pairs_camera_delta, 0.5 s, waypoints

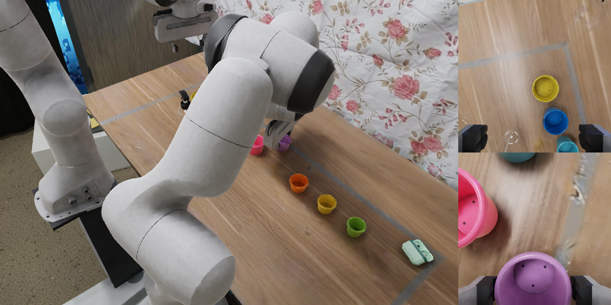R 173 -45 1181, 0 71 70, 59 -57 58, 62. L -129 -343 1160, -1 71 71, 91 -28 29, 78. Camera 837, 0 -71 -70

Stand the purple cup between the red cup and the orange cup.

R: position x=+1 y=-2 z=-1 rotation rx=+0.2 ry=+0.1 rz=-0.1 grip=-8 | L: rotation rx=+0.0 ry=+0.1 rz=+0.1 grip=+1
